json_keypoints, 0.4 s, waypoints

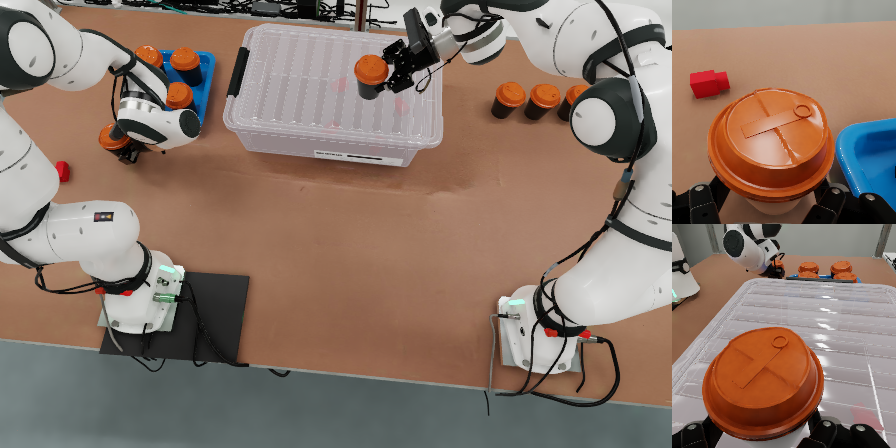R 557 -48 226, -16 80 -57, 98 19 0, 72. L 385 690 49, 12 81 -58, 99 -15 0, 72. Camera -202 -2 1038, 37 2 -93, 9 -100 1
{"right": {"points": [575.9, -144.8, 294.9, 512.2, -56.9, 226.2, 602.4, -39.5, 226.1]}, "left": {"points": [369.7, 593.3, 118.2, 430.2, 683.4, 49.3, 339.1, 697.3, 49.1]}}

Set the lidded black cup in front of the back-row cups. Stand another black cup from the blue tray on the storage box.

{"right": {"points": [574.1, -145.9, 315.2, 529.9, -54.4, 246.2, 581.0, -44.6, 246.2]}, "left": {"points": [369.1, 594.5, 143.5, 409.8, 687.6, 74.5, 357.9, 695.4, 74.5]}}
